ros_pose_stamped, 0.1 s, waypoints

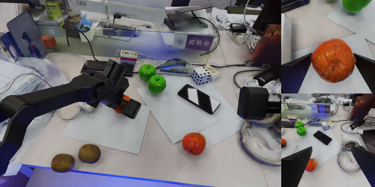R 356 -301 281, 77 2 -64, 4 -100 1, 85. L 487 76 41, 45 -21 -87, -43 -90 0, 86. Camera 67 -37 600, 65 6 -75, 10 -100 0
right_pose: {position: {x: 0.3558, y: -0.3013, z: 0.2813}, orientation: {x: -0.904, y: -0.018, z: -0.427, w: 0.005}}
right_gripper: {position: 0.0852}
left_pose: {position: {x: 0.4866, y: 0.0765, z: 0.0406}, orientation: {x: 0.941, y: -0.216, z: 0.254, w: 0.056}}
left_gripper: {position: 0.0860}

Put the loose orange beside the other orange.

right_pose: {position: {x: 0.3551, y: -0.3013, z: 0.2818}, orientation: {x: -0.904, y: -0.017, z: -0.427, w: 0.003}}
right_gripper: {position: 0.0860}
left_pose: {position: {x: 0.4863, y: 0.0760, z: 0.0413}, orientation: {x: 0.942, y: -0.211, z: 0.256, w: 0.058}}
left_gripper: {position: 0.0468}
